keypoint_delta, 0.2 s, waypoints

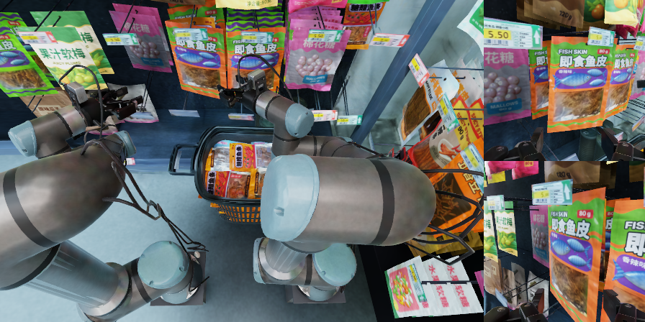R -40 576 671, -62 24 75, 77 0 64, 69. L -334 577 619, 60 24 77, 80 -6 -60, 69. Camera 1172, 0 84 55, 100 0 0

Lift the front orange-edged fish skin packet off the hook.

R480530530496500497503500503 L500501500504499497497499503
